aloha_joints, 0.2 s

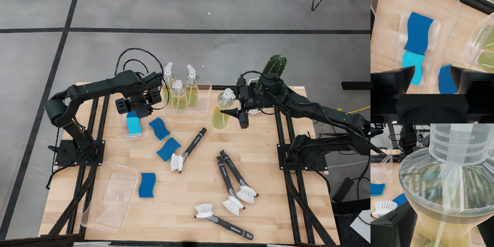R joints -33 64 44 -4 -28 -13, 128 -115 269, 4 94 -35, 100 -4 1, 49. L joints 36 93 72 -66 -9 104, 192 230 123, 15 5 -99, 36 -93 0, 66. Camera -291 27 1039, 40 0 -92, 2 -100 1
[0.621, 1.631, 1.260, -1.155, -0.154, 1.811, 0.82, -0.579, 1.111, 0.770, -0.062, -0.491, -0.220, 0.61]

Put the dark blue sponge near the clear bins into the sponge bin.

[0.479, 1.717, 1.382, -1.242, -0.167, 1.581, 0.83, -0.570, 1.291, 0.918, 0.032, -0.316, -0.127, 0.09]
